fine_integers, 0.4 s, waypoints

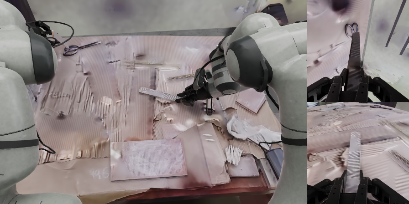R 607 -118 38, 28 76 -59, 94 -33 2, 33. L 823 464 253, 72 -41 -57, 66 12 74, 36. Camera -113 46 838, 66 -3 -75, -5 -100 0
60689,-11802,3788,-19646,-14132,-10180,3252,82342,46437,25288,16047,15000,3439,3599

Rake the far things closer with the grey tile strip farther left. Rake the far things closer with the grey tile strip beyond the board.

60773,-11768,3873,-19624,-14120,-10210,6589,82506,46471,23535,16041,14993,3447,2
